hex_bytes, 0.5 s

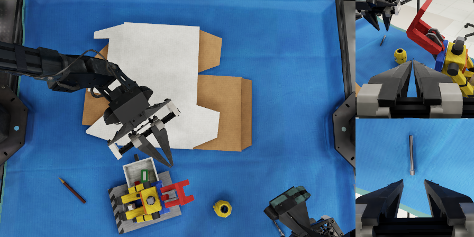R 272 744 -121, 1 100 1, 86 -1 50, 29. L -5 629 45, 58 21 -79, -81 1 -59, 0. Camera 789, 2 98 20, 100 -2 0

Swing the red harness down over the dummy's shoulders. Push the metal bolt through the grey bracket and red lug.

8157EB8B48098127E894A8187C08CD79E803817FFF
